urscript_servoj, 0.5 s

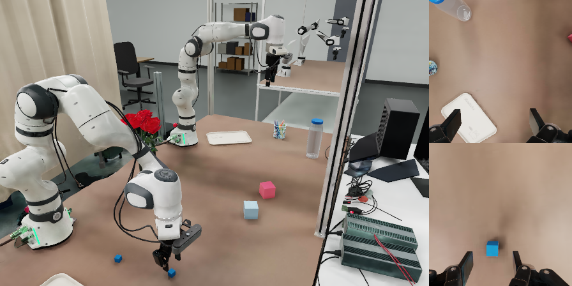R joints 6 20 -1 -126 -1 147 16, 550 -470 69, -1 -1 -100, -16 -99 1, 56. L joints 7 6 -10 -81 3 84 -3, 564 520 488, -5 5 -100, 1 -100 -5, 89. Camera 1020 -1071 862, -41 81 -41, 89 45 0
servoj([0.1129, 0.3564, -0.0170, -2.2019, -0.0092, 2.5581, 0.2758]) # right
rq_move(93) # right
servoj([0.1136, 0.0960, -0.1711, -1.4223, 0.0594, 1.4680, -0.0587]) # left
rq_move(0) # left

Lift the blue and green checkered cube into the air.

servoj([0.1149, 0.3589, -0.0141, -2.2064, 0.0023, 2.5741, 0.2847]) # right
